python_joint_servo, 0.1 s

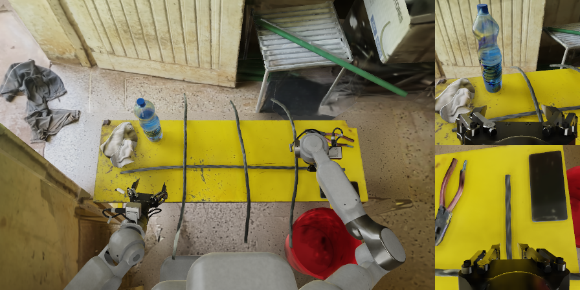R joints -23 44 -14 82 133 26 86, 525 -395 88, 15 -25 -96, -99 3 -16, 27. L joints 83 -41 -18 -137 -60 34 -40, 422 211 220, 81 -11 -57, -13 -99 0, 88. Camera 68 9 1407, 38 -2 -92, -1 -100 2
right.servo_j([-0.396, 0.763, -0.243, 1.430, 2.315, 0.448, 1.494])
right.gripper.move(0.027)
left.servo_j([1.443, -0.721, -0.318, -2.397, -1.042, 0.589, -0.704])
left.gripper.move(0.088)

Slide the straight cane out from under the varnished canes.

right.servo_j([-0.386, 0.755, -0.260, 1.429, 2.323, 0.453, 1.489])
right.gripper.move(0.026)
